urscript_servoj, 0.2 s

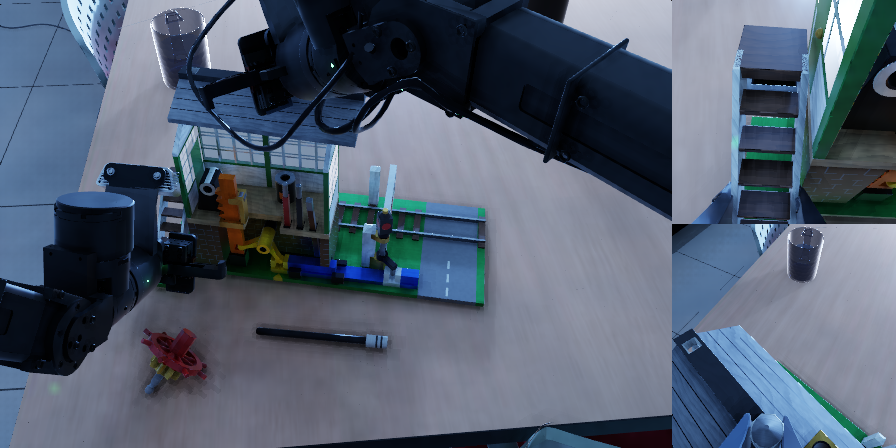R joints 41 117 118 -33 12 6, 463 64 267, 74 41 -54, 49 -87 1, 14. L joints -17 104 45 30 -5 -2, 453 191 56, 85 -15 -50, -17 -98 0, 30. Camera -55 22 601, 70 -2 -72, -3 -100 0
servoj([0.7242, 2.0428, 2.0669, -0.5744, 0.2034, 0.1042]) # right
rq_move(215) # right
servoj([-0.2882, 1.8148, 0.7919, 0.5295, -0.0921, -0.0270]) # left
rq_move(168) # left

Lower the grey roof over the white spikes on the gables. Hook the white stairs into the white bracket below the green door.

servoj([0.7156, 2.0681, 2.0649, -0.4983, 0.1515, 0.0605]) # right
rq_move(255) # right
rq_move(255) # left
